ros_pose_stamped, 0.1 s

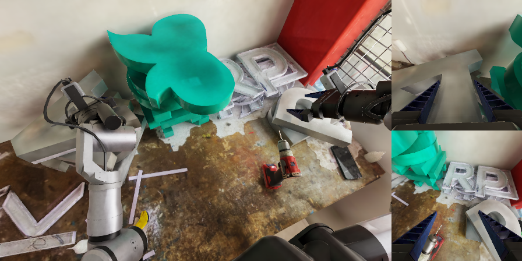R 362 -498 307, 77 8 -64, 10 -100 0, 103. L 747 136 315, 90 12 -41, 12 -99 -3, 88. Camera 225 23 840, 40 -25 -88, -54 -84 0
right_pose: {position: {x: 0.3623, y: -0.4982, z: 0.3072}, orientation: {x: -0.904, y: -0.044, z: -0.425, w: 0.021}}
right_gripper: {position: 0.1031}
left_pose: {position: {x: 0.7466, y: 0.1360, z: 0.3154}, orientation: {x: -0.839, y: -0.041, z: -0.541, w: 0.045}}
left_gripper: {position: 0.0882}

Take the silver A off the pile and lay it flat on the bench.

right_pose: {position: {x: 0.3623, y: -0.4982, z: 0.3073}, orientation: {x: -0.904, y: -0.044, z: -0.425, w: 0.021}}
right_gripper: {position: 0.1033}
left_pose: {position: {x: 0.7467, y: 0.1371, z: 0.3079}, orientation: {x: -0.839, y: -0.041, z: -0.541, w: 0.046}}
left_gripper: {position: 0.0893}
